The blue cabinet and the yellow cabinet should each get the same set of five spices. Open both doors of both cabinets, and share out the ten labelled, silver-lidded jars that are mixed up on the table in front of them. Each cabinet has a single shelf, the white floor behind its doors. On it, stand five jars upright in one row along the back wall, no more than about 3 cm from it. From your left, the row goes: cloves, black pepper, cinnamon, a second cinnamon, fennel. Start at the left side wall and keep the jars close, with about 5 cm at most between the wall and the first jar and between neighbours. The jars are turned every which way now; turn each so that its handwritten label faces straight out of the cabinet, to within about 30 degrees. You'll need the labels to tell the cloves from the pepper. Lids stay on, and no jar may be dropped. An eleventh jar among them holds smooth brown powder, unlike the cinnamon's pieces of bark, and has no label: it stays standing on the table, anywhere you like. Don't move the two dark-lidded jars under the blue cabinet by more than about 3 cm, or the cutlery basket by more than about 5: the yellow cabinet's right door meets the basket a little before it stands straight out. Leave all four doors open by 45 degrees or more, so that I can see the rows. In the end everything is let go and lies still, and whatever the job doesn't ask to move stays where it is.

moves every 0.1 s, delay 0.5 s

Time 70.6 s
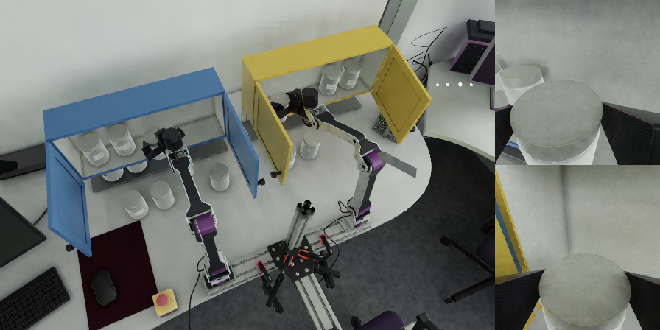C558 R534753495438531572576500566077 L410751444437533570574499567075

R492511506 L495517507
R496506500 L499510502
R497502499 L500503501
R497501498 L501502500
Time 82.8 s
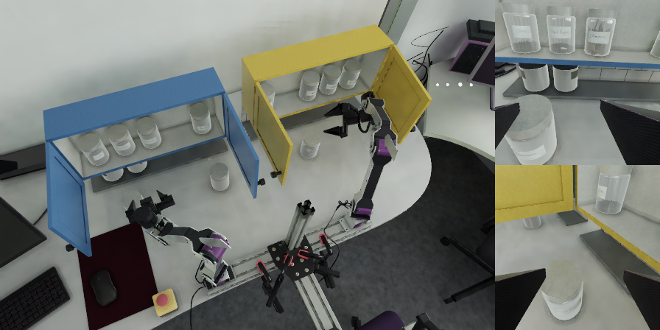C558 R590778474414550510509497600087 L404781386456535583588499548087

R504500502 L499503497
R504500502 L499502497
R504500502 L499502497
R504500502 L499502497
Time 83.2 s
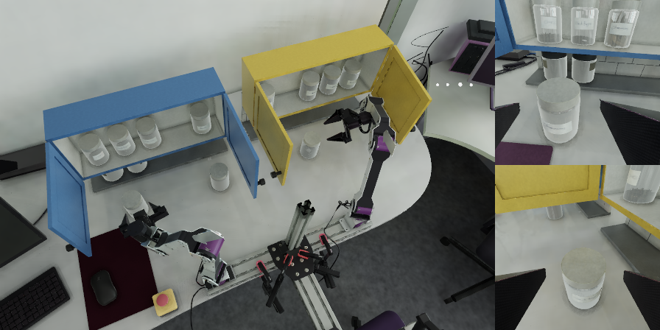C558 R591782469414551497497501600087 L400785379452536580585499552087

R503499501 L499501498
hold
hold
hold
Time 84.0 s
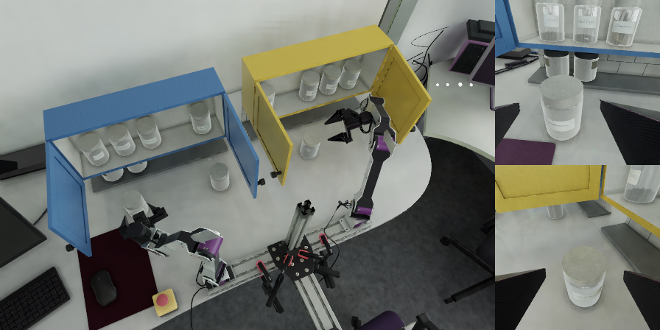C558 R592782469414552498497500600087 L399785378451536580585499553087

R471528492496499511500 L482519532503501501500
R474527494497499510500 L482519530503500501500
R473525495498499509500 L482518530503500502500
R476517497500500507500 L485513524503500502500
R481511499501500505500 L487509518503500502500
R490506499 L493504510
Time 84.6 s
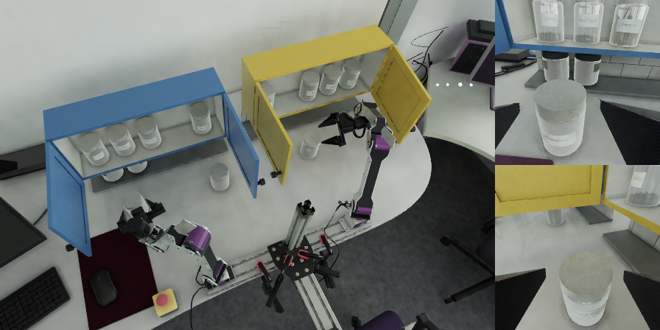C558 R583788468409541497497501600087 L394789387450532581585499553087

R495503498 L497502506
R498501498499500500460 L500500503501500500460
R498500498499500500460 L500498503501500500460
R498500498500500501460 L500498502500500500460
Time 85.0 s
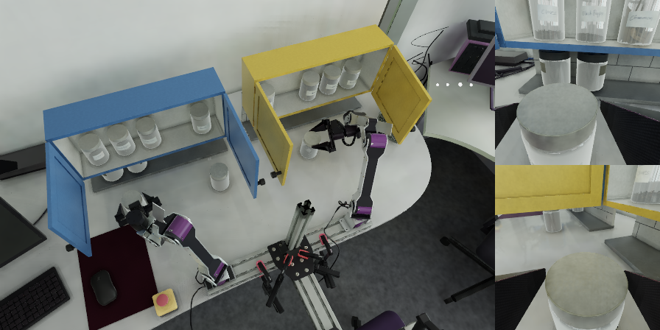C558 R575795469405532498498501600087 L388794395449527582585499553087

R498501498500500501460 L500498502500500500460
R498501498499500500460 L500498502500500500460
L500498502500500500460
hold
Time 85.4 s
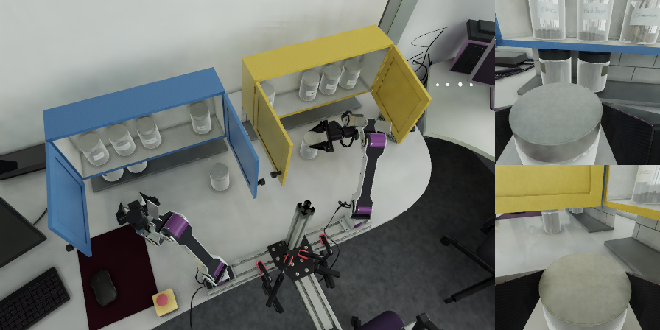C558 R575795469405531498498500600076 L387795396449526582585499553073

hold
hold
hold
R499487499499502500490 L504485505501501502490
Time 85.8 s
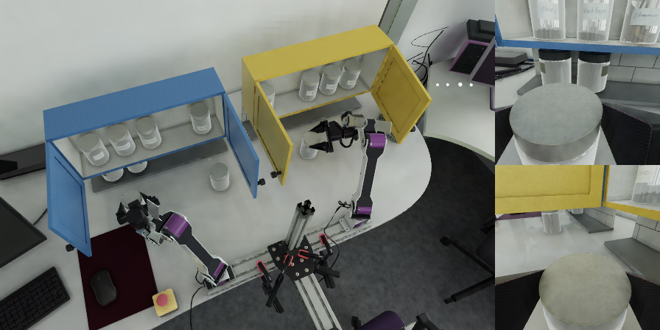C558 R574795468405531498498501600076 L387795396449526582585499553073

R497473498498504500490 L509471510502502502490
R494470501500509500490 L524463522502504503490
R493474506502513499490 L536463531501504502490
R491477506504515499490 L548461539502505502490
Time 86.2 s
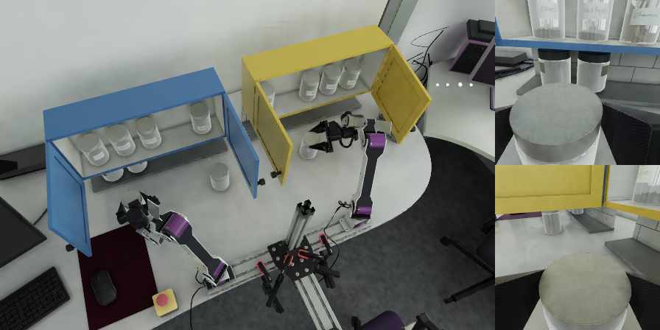C558 R574795468405531498498501600076 L387795397449527582585499553073

R489478507504516499490 L552457542502505502490
R486470511506521499490 L552456543502505502490
R483464514507525499490 L551454543503505502490
R480455515509528500490 L550455542503504502490
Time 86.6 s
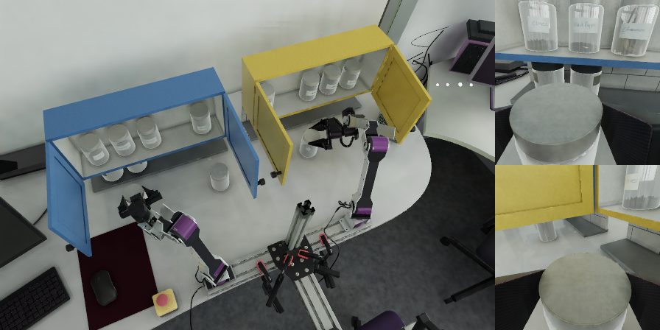C558 R573789469405531506508507599076 L392787402450526583586499552073

R479451516508530501490 L551457541502504502490
R479448517507530501490 L550459541502504501490
R480446518506530501490 L548460541502504500490
R483450519504530501490 L539466537
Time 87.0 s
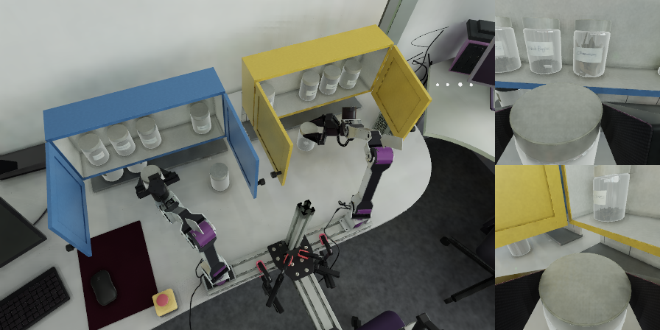C558 R569781475412534533537507592076 L411774416454527584588499548073

R485453520504529501490 L531470535501501501490
R487466529503523501490 L511484536
R487476538502517501490 L497494541499500500490
R487493550500510500490 L482504544
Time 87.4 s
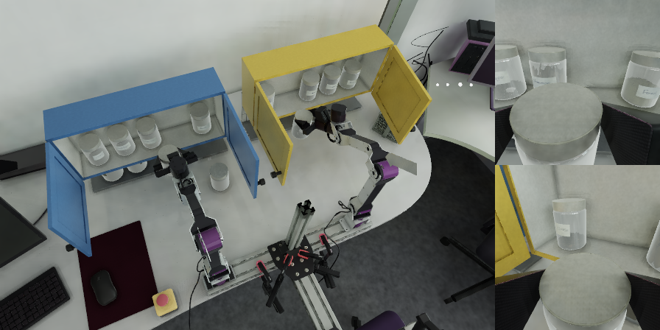C558 R563767482437533570575502566076 L429760431456526586589499546073

R486500556500503499490 L475508546
R485502553 L473509544
R489501548 L475510540
R489502539 L481511534
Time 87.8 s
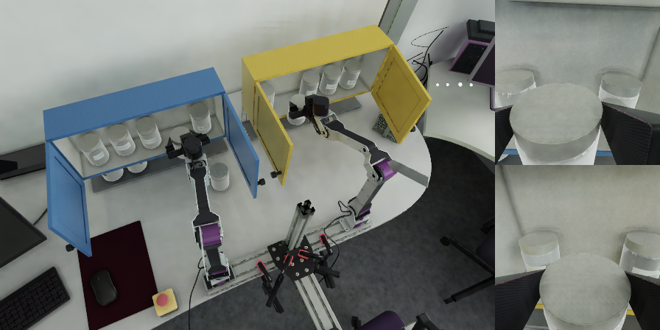C558 R558752493470530591595501531076 L438750446457524587590499544073

R491502533 L484513528499500501490
R496506521 L489516517
R500510510 L493518507
R502504504 L496511502
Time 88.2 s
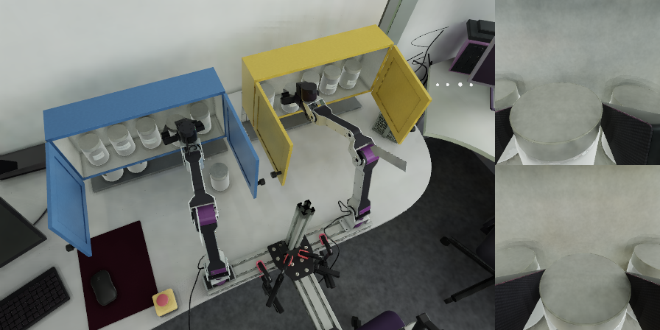C558 R553755511473533591596500528076 L431752462457526586589499545073

R502501503 L497504500
R503500502 L497502500
R503498502 L497502500
R503498502 L497502500
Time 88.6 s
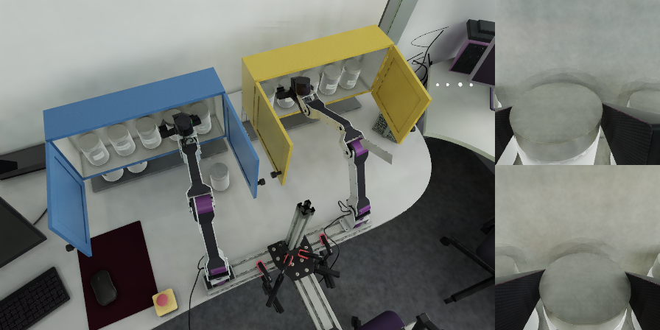C558 R550758519473531591596501528076 L428757469457527586589500545073

R503498502 L497502500
R503498502 L497502499
R503499502 L498501499
R502500501
hold
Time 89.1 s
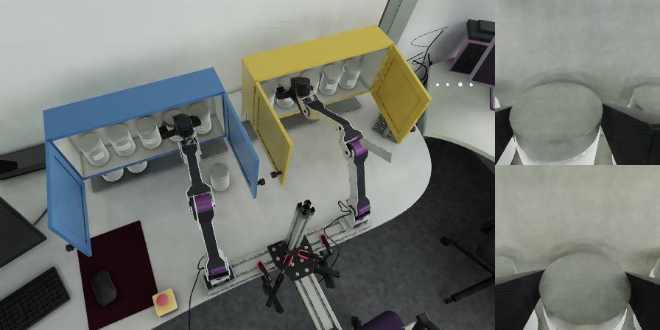C558 R550758519473531591596501529076 L428757469457526586589500545073

hold
hold
R499491498500500500514 L501493499500500500516
R498483496501500500512 L502484497501500500516
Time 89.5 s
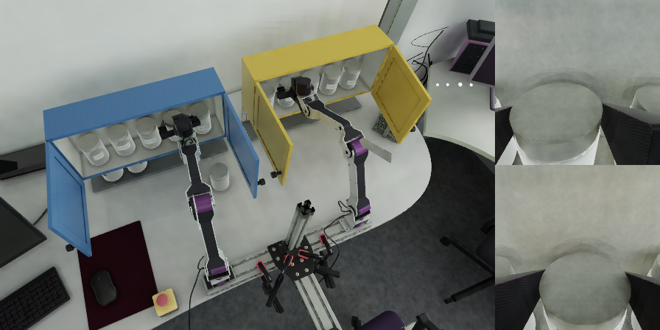C558 R551758520473531591596500528076 L427757469457526586589500545073

R501481486501500500511 L508481488500500499514
R504480477500500500500 L513481480
R510488461 L519488465
R515496451 L525497455498500499500
R529505445501501500500 L521503443499499500500
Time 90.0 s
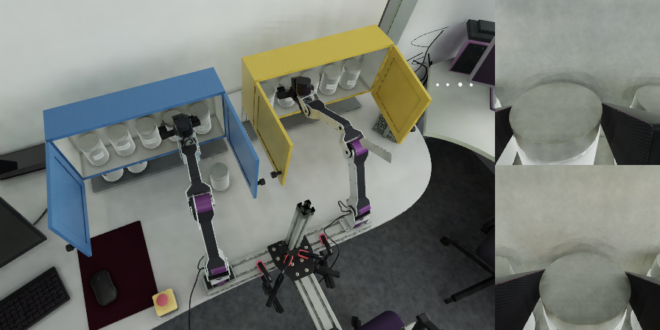C558 R551757520473531591596500528086 L428756469457526586589500545085

R539509445504503501500 L514505435502498501500
R548514443506505501500 L508510426504497502500
R552516442507505502500 L505513422505496503500
R553515442508505502500 L505512421505496503500
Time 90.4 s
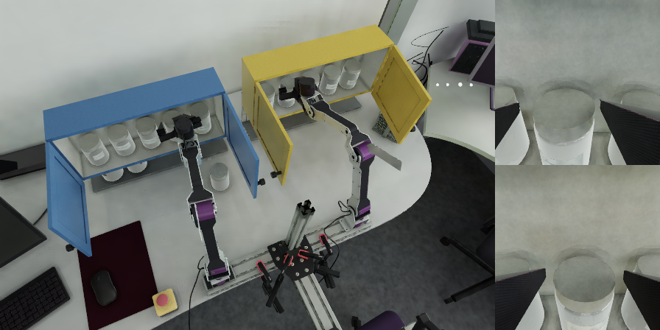C558 R554752508474531591596499528087 L432752458456527586589500546087

R553513442509505502500 L506511422506497503500
R545511449509504502500 L506508432506497503500
R538509455508503503500 L505507441505497502500
R525506468506502502500 L506505460504499502500
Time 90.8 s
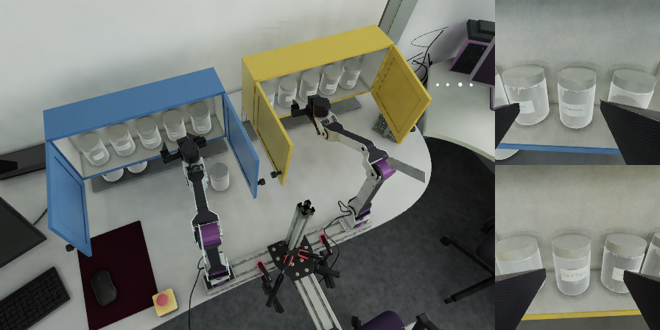C558 R567754490476524594597499524087 L435754436453522586588500548087

R516504478504501501500 L505503473503500502500
R507501489 L503502487
R503502496 L502501495
hold
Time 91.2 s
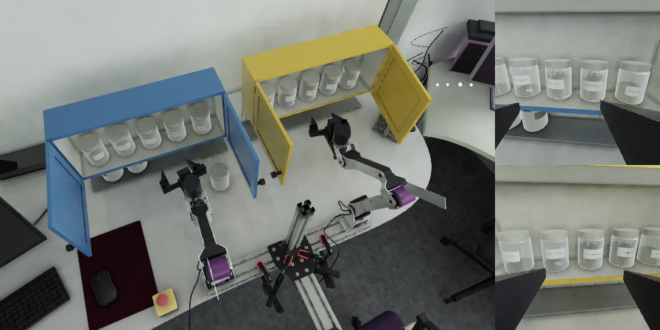C558 R586758468482511598598500518087 L436759407448514584585500552087

L501502500
hold
L501502500
hold
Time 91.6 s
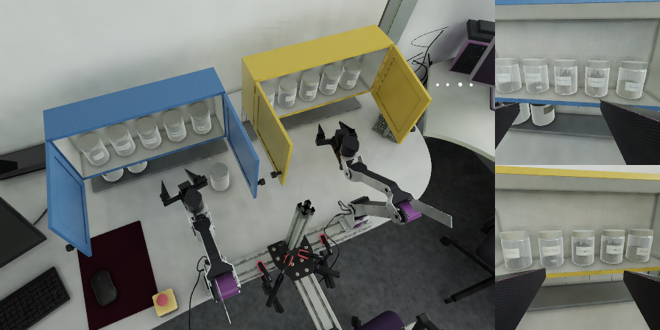C558 R590759463483507598599500517087 L437759401448510585585500553087

hold
hold
hold
hold
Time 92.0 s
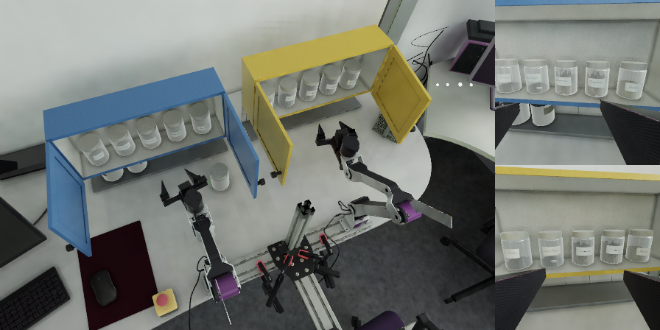C558 R590759463483507598599500517087 L437759401448510585585500553087

hold
hold
hold
hold
